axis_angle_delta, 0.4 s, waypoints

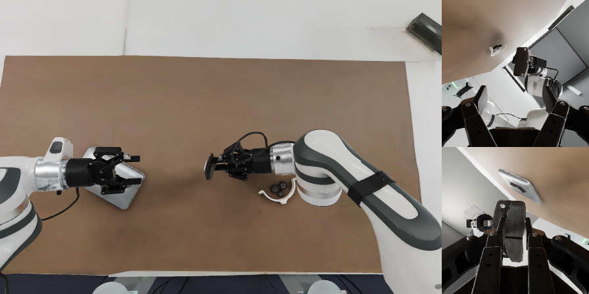R 504 12 143, -6 94 -32, -71 -27 -65, 25. L 481 226 189, 5 -96 -28, 77 -14 62, 76. Camera 472 11 764, 13 -2 -99, 1 -100 2

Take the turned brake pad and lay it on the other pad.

right position: 1.6 6.4 2.4; rotation: 1.00 0.00 0.05 18.0; gripper: 0.0
left position: 1.3 -6.4 1.2; rotation: -0.94 -0.33 0.05 15.0; gripper: 7.6
